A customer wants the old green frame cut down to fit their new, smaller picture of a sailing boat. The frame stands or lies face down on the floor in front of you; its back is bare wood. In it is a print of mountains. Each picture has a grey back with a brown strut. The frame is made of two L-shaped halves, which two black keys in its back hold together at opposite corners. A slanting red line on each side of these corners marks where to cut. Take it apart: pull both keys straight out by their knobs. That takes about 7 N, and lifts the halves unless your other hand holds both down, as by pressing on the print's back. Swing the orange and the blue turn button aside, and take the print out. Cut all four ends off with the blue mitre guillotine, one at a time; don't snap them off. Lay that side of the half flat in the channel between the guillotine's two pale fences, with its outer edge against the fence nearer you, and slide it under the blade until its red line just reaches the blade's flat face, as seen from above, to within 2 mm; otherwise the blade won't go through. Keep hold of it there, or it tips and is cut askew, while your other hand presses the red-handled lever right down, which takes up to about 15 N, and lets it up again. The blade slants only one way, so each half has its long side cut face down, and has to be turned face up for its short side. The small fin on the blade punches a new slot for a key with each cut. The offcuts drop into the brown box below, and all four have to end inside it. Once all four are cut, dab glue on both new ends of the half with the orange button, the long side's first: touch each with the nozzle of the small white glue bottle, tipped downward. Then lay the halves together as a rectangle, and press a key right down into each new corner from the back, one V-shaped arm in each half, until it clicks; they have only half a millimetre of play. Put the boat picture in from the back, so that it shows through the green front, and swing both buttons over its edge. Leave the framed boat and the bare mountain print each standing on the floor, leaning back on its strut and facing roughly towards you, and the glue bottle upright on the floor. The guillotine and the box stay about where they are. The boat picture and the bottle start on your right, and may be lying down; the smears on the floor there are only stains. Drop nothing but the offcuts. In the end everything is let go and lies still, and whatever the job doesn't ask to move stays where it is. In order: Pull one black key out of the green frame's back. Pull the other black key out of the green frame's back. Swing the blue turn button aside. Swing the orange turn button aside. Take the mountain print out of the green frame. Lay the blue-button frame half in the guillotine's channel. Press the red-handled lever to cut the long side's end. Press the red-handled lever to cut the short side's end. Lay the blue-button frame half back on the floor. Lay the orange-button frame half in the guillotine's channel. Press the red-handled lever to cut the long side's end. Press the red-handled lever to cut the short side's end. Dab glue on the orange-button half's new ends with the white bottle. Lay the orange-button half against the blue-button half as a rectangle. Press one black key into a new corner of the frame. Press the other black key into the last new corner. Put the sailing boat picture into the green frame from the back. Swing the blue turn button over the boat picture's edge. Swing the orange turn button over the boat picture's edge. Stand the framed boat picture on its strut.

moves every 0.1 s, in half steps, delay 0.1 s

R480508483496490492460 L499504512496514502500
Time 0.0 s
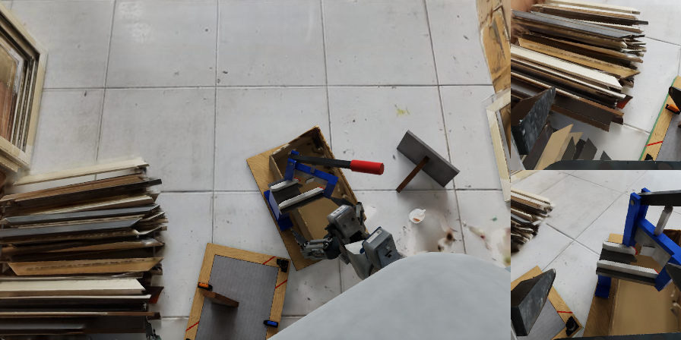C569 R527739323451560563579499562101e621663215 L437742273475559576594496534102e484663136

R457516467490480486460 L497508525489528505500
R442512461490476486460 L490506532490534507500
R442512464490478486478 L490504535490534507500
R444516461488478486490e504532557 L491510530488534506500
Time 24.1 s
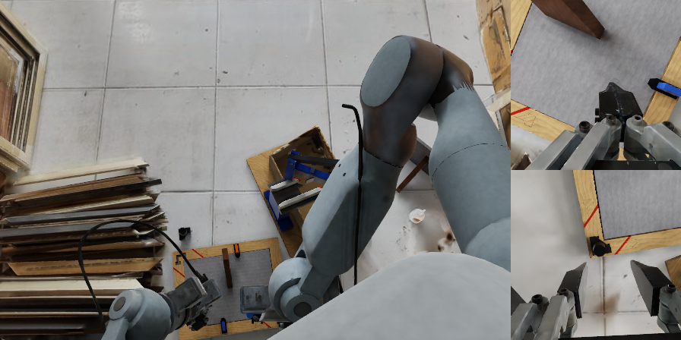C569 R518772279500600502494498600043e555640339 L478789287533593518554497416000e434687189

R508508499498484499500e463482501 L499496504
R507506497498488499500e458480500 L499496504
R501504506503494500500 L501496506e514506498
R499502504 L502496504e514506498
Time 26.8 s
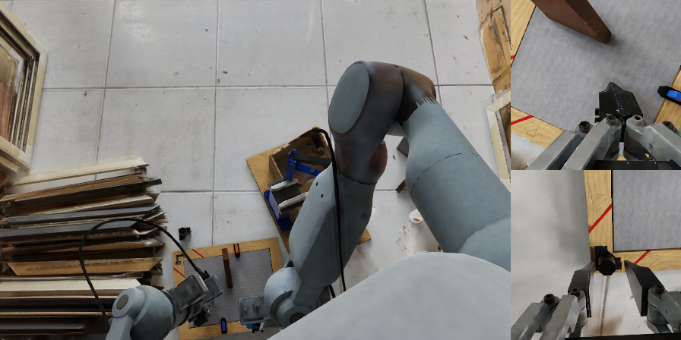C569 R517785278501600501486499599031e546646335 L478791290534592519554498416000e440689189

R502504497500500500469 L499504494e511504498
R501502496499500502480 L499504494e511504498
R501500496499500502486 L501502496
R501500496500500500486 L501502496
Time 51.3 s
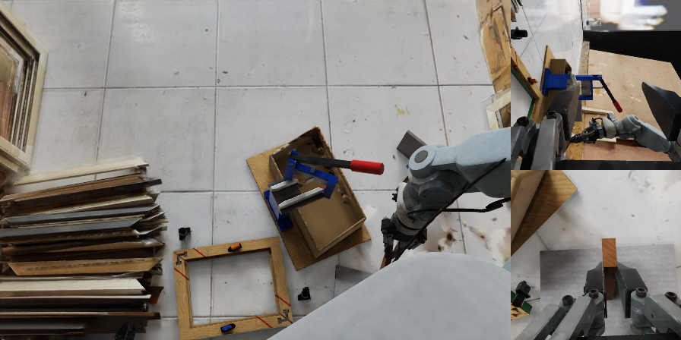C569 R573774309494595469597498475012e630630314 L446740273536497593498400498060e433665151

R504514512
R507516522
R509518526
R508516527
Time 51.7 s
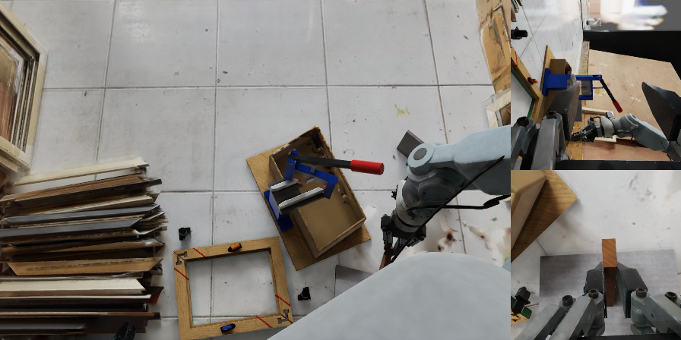C569 R574777312493595469597499475012e628632315 L446740273536497593498400498060e433665151

R508518527
R508522527e495522497
R508522527e496524495
R509522526
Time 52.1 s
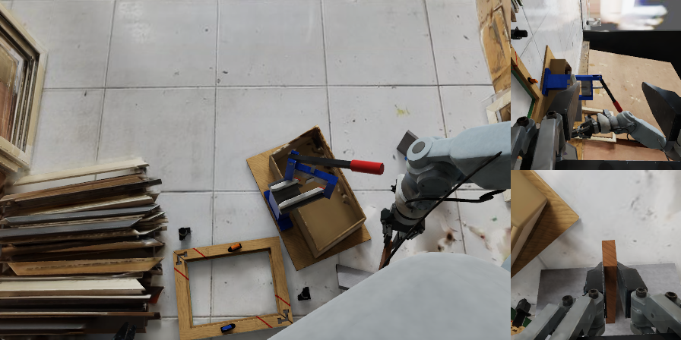C569 R575780316493595469597499475012e627635315 L446740273536497593498400498060e433665151

R508524523
R508526520
R506516512
R505514511
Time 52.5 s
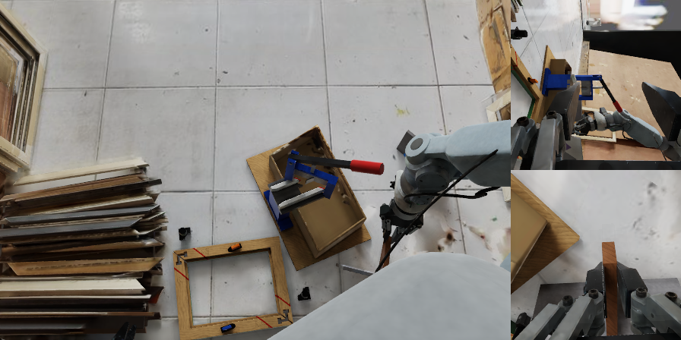C569 R576785319493595469597499475012e625639316 L446740273536497593498400498060e433665151

R505514511
R505516511
R504512508
R505510506e500514493
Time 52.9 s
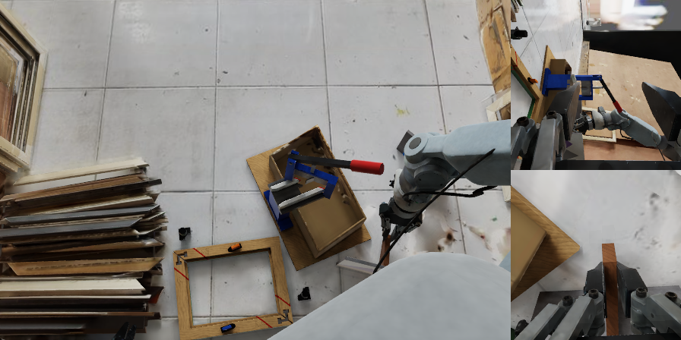C569 R576787321493595469597499475012e624641316 L446740273536497593498400498060e433665151

R504510505e501514491
R504512505
R504512505
R504508505
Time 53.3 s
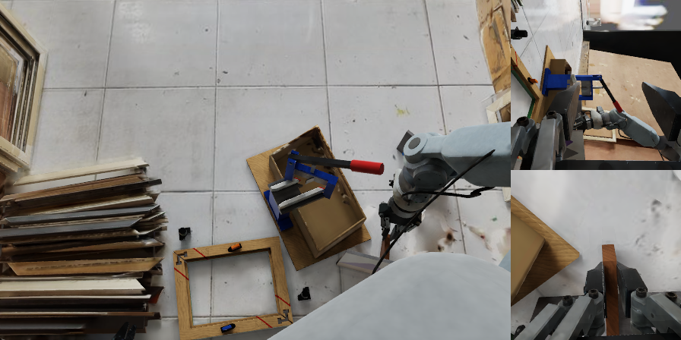C569 R576789322493595469597499475012e623643315 L446740273536497593498400498060e433665151

R503504502
hold
hold
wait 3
R502500501500500500529
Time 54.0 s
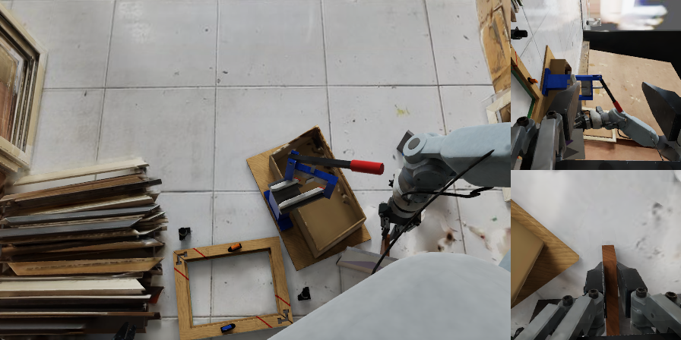C569 R577789322493595469597499475012e623643315 L446740273536497593498400498060e433665151

R502500501500500500529
R500500500499500502521
R498500499499500502506
hold
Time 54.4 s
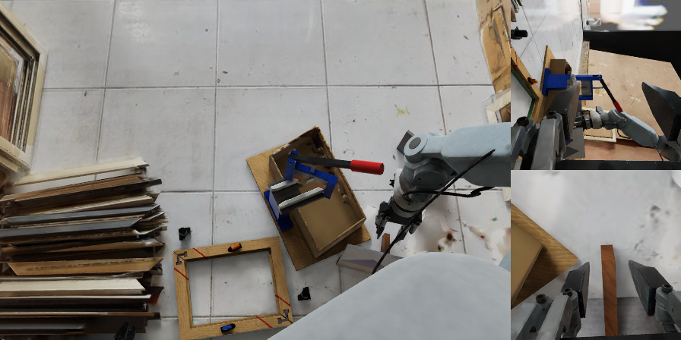C569 R577790322493595469597499475040e623643315 L446740273536497593498400498060e433665151

R497498498
R497498498
R499456512
R504414525
R496386519510492507512
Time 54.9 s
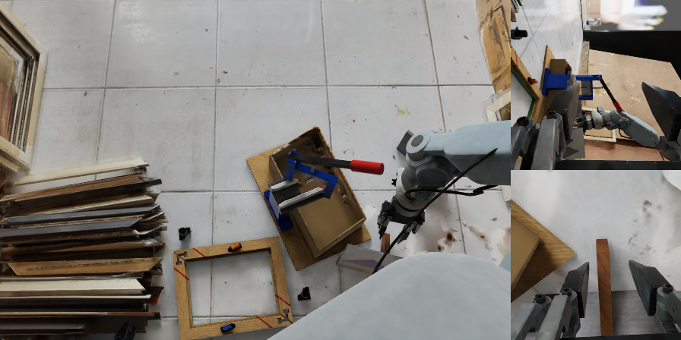C569 R579782324494595468597497475040e627637313 L446740273536497593498400498060e433665151

R483382493515484513512
R471386458520480517508
R461390451525480520500
R453404435523478519500
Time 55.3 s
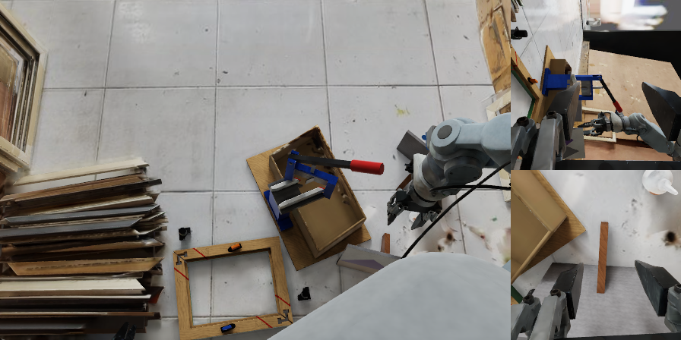C569 R577760322488598484599510488051e637619307 L446740273536497593498400498060e433665151

R452418429521476515500
R448440429519474511500
R446456435517474510500
R439474437514472508500
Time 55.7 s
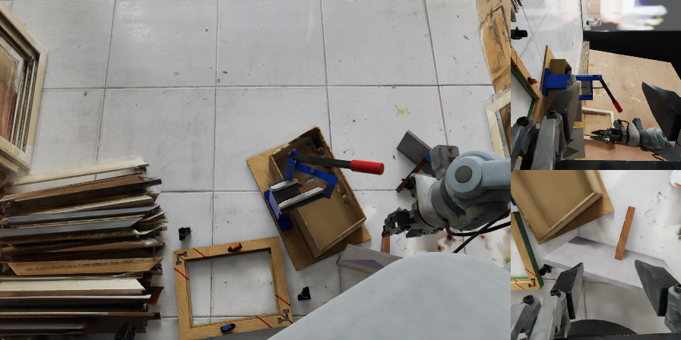C569 R568747311482598498598518508051e642609301 L446740273536497593498400498060e433665151

R439484444514470505500
R432496447511468505500
R433502450509468504500
R435510454509470501500
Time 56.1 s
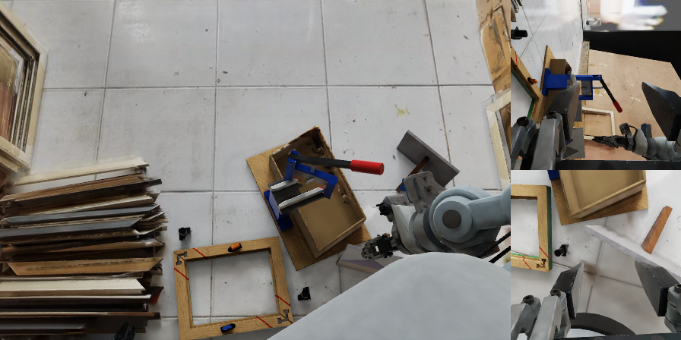C569 R556746303480598505593518532051e640614303 L446740273536497593498400498060e433665151

R435514457507470500500
R434518461504468501500
R437522465504468501500e476580510
R439524469506470499500e474582506
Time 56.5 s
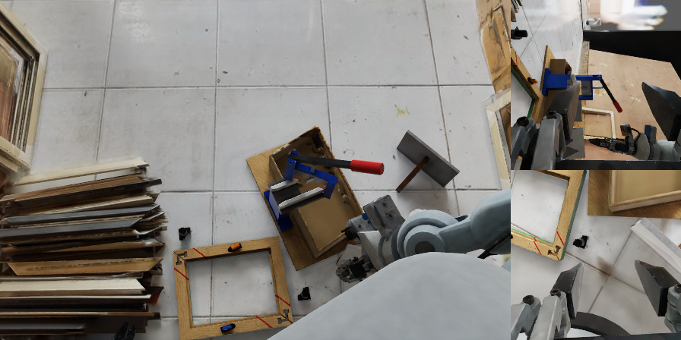C569 R543750296478597506583515554051e634628308 L446740273536497593498400498060e433665151

R439526472506472499500
R437526475504470501500
R439528476504470501500
R439528479506470499500
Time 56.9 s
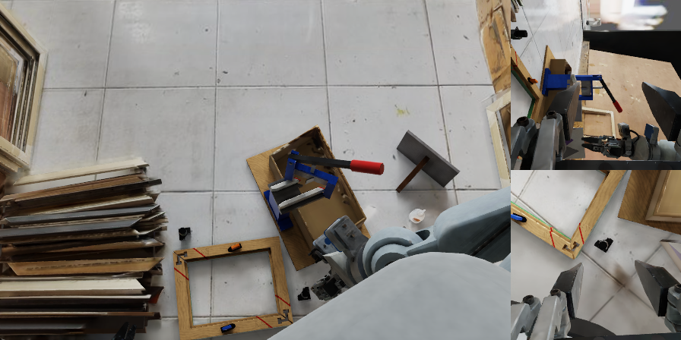C569 R531756290477597505570513571051e627643311 L446740273536497593498400498060e433665151

R440528477506470499500
R439528479504470501500
R442530478503470500500
R441530480503470500500
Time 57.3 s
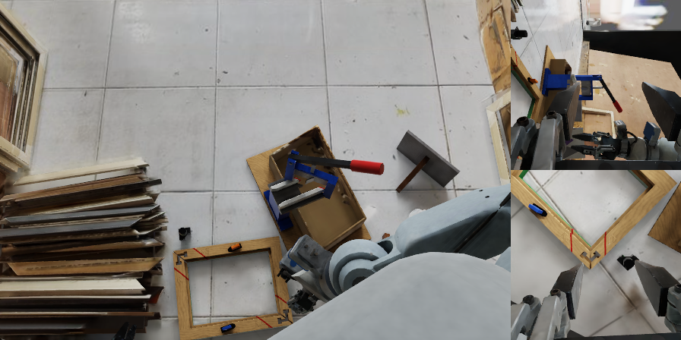C569 R519762286477597503553510584051e616655313 L446740273536497593498400498060e433665151

R439528482504470501500
R439528482506470499500
R441528480506470499500e415522538
R439528479504470501500e408512543
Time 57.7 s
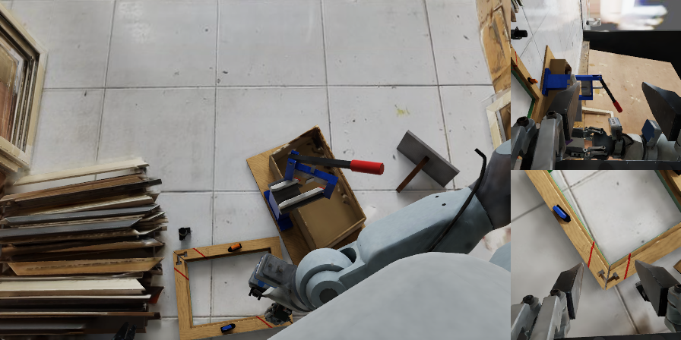C569 R506767281476597501533508594051e602663317 L446740273536497593498400498060e433665151

R443528484504468501500
R443528484506468499500
R441528483506470499500
R465518490503484500500e430490529
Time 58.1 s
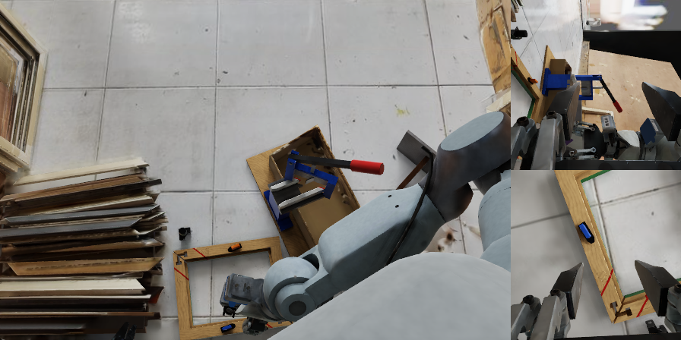C569 R495772277475597499514505599051e587666322 L446740273536497593498400498060e433665151

R473516493504486501500e431480532
R469518495507480500500
R465516487504480501500
R482510497503488500500e447480519
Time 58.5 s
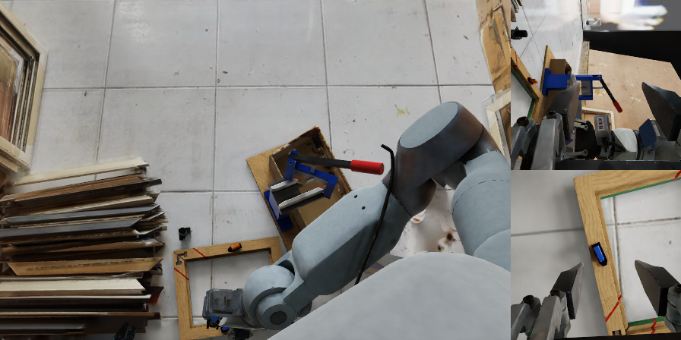C569 R486776274474597498500502600051e572665326 L446740273536497593498400498060e433665151

R487510498503490500500e445474522
R484510501504488501500
R487512498503490500500
R491510499503492500500e452478513
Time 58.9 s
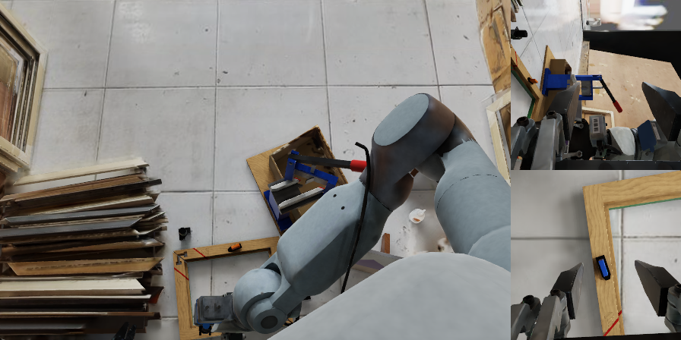C569 R483778273474597497493501600051e563662328 L446740273536497593498400498060e433665151

R490508497502492501500e445472515
R489508502503492500500
R493510503503494500500
R492508497503494500500e465484505
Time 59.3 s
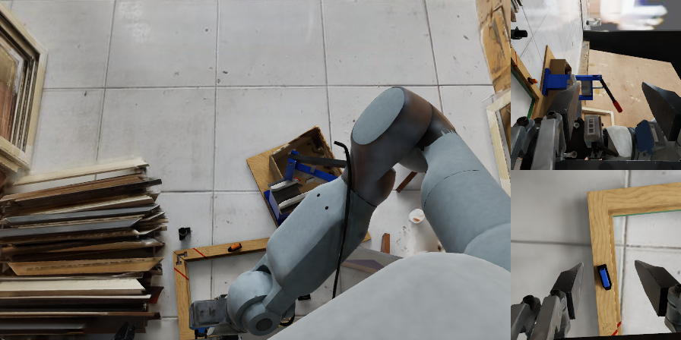C569 R481779272473596497489500599051e555659330 L446740273536497593498400498060e433665151

R498504499e471482506
R499500504
R505502506
R503500502
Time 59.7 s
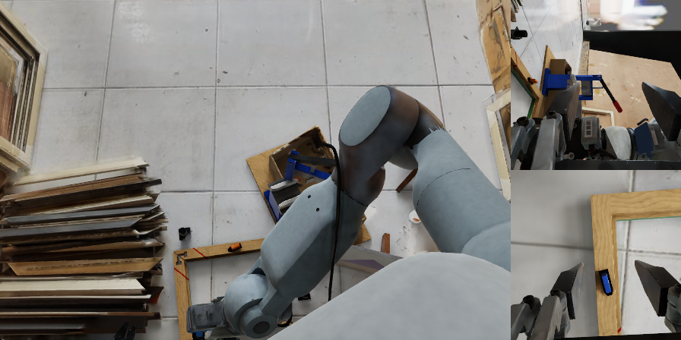C569 R480780272473596498487499599051e552659329 L446740273536497593498400498060e433665151

R503500502
R503500502
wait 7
R496518499500500500495
R492534497500500500495
R492538494
R493532495500498500494
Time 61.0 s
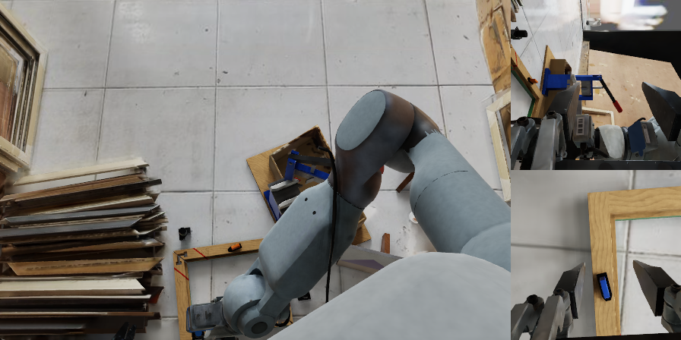C569 R479785272474596498487499599047e550660328 L446740273536497593498400498060e433665151

R492524497500498500495
R495520497
R496512495
R498512496
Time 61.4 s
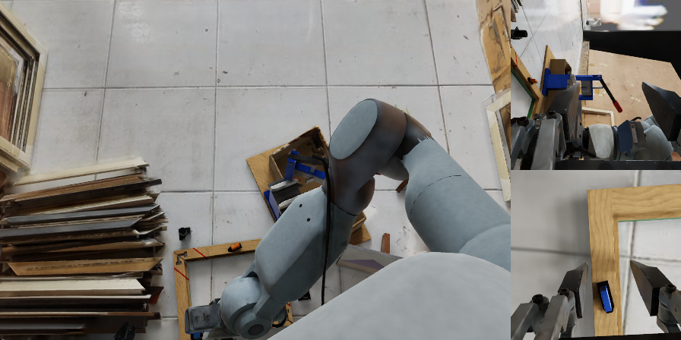C569 R478788272474596498486499599043e548662326 L446740273536497593498400498060e433665151

R495514497
R495516497
R496516495
R496510495
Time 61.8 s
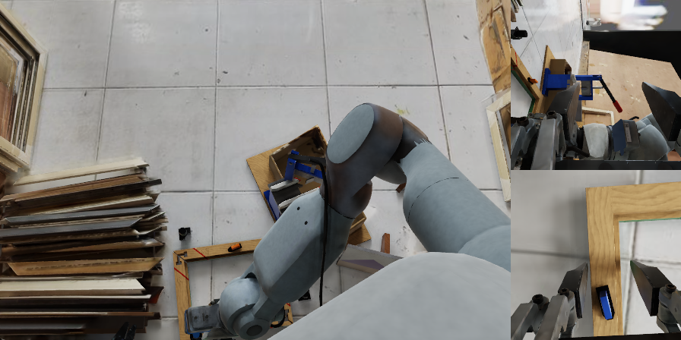C569 R477791272474596498486499599043e548663325 L446740273536497593498400498060e433665151

R499506494499500502460
R498502496499500502460
R500502497500500500470
R501502498498500499472
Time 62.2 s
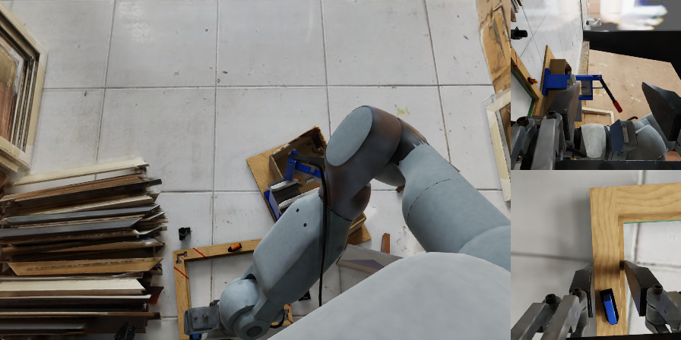C569 R477791272473596497486499599030e547663325 L446740273536497593498400498060e433665151

R501502498498500499472
R501502498500500500472
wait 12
R501474498
R501446498
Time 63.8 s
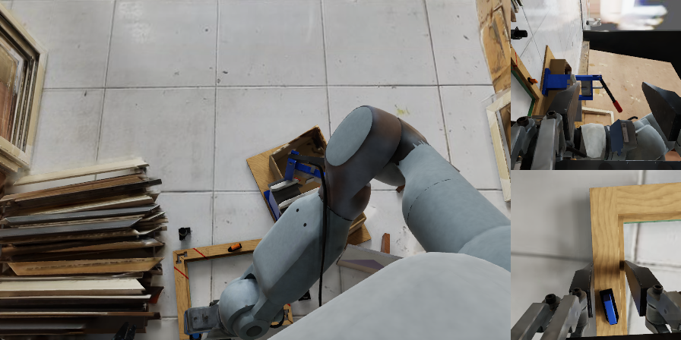C569 R478790271474597498486499599030e548662326 L446740273536497593498400498060e433665151

R496430517505500503490
R495430535511498508490
R501438540513496509490
R499442543510494507490 L508508513
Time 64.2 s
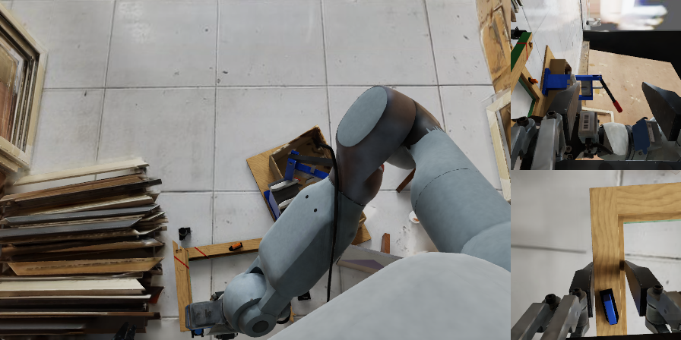C569 R479778278470595504486491599030e551655331 L446740273536497593498400498060e433666152

R501446547507492505490e499436536 L515516528
R497444557507492505490e493426537 L520520534
R497446557503490500490 L519520533
R494446554497490498490 L519520533
